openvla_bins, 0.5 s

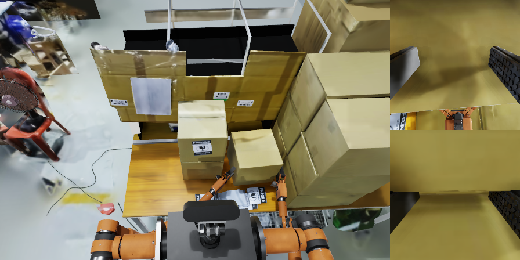R 518 237 1458, 11 -83 55, -1 -56 -83, 73. L 240 247 1459, 71 -61 36, 0 -51 -86, 73. Camera 1503, -1 -57 -82

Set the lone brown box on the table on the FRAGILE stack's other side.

122 157 95 128 125 123 255 125 147 100 129 134 138 254
